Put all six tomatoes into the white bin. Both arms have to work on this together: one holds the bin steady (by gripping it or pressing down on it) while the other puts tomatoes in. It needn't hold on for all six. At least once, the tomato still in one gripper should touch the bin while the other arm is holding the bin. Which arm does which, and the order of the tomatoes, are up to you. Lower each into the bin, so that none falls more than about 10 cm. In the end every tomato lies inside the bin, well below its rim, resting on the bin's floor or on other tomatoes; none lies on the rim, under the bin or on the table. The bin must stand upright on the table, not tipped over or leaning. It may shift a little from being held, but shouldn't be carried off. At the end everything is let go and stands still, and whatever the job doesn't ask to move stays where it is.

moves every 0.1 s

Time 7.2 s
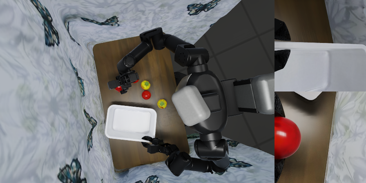C587 R462818276463592489467498594071e527772345 L506822184433574506509500600015e621778157

R494466448504497499500 L500500501500500500491e500490487
R493469447505497500500 L501501500500500499491
R493472444505497500500e447447466 L501501500500500499495
R494480441505497500500e456455454 L501501499500500500495
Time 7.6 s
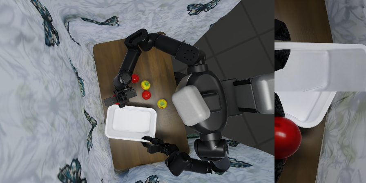C587 R461807253465593492464494593071e506754335 L507822184433574507510500600015e621777154

R493487440505498500500 L500501499500500500494
R498508441504498499500 L500500500500500500504
R500524445503498499500
R502545458503499498500e495499454
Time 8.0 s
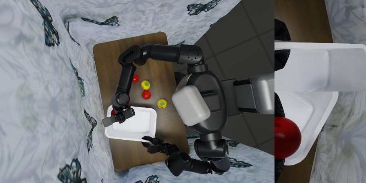C587 R460811229467594495461491592071e498749313 L507822184433574507510500600015e621776153

R502555468503499498500e499500462 Le500495494
R498563484504499500500 Le500495494
R500565488503500500500
R500563495
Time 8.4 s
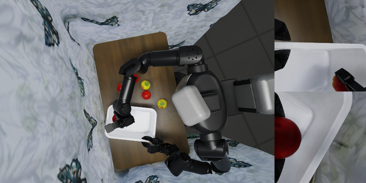C587 R459835220467594497460489591071e500752300 L507822184433574507510500600015e621775152

R500558497
R498549500
R499542501
R499531502
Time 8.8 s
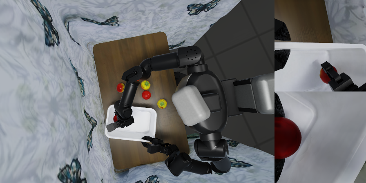C587 R458853219467594497460489591071e504757293 L507822184433574507510500600015e621775152

R499525503
R499517502
R500512502
R501509503
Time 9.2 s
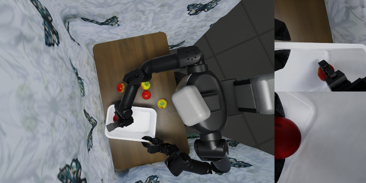C587 R457857218467594497461489591072e506759290 L507822184433574507510500600015e621775152

R502508504 Le499497496
R503507504 Le499497496
R504507505
R504506505
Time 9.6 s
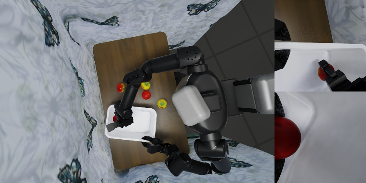C587 R457858218466594497461489591072e506759289 L507822184433574507510500600015e621774151

R504506504
R504506505
R504506505
R504506505
R504506505
R504506505
R503506504
R503506504
R502503502501500499518
R500499500501500499518
R499498499501500499514
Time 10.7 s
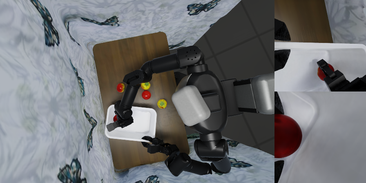C587 R458858219468595499460488591085e506759289 L507822184433574507510500600015e621774151

R498497497500500500506
R500489499
R502481500
R502467499
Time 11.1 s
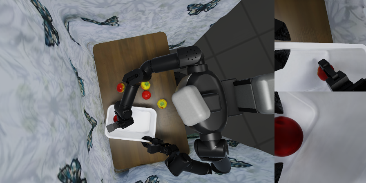C587 R459854219468595499460487591089e504757291 L507822184433574507510500600015e621774151

R503458499
R503446499
R502438502498499500500
R500435507497498500500
